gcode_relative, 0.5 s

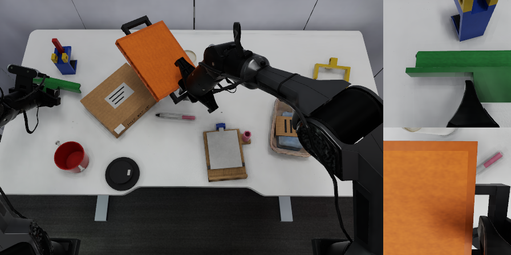R 384 23 187, 16 36 -92, -73 -59 -36, 11. L 462 447 67, 67 -12 -73, -21 -98 -3, 40. Camera 10 -2 857, 39 2 -92, 1 -100 -1

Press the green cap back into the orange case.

T1 G91 G1 X0.0 Y0.0 Z0.0 A0.0 B0.0 C0.0 S0.0
T2 G91 G1 X-31.5 Y-64.8 Z89.0 A13.8 B3.8 C-4.5 S0.0
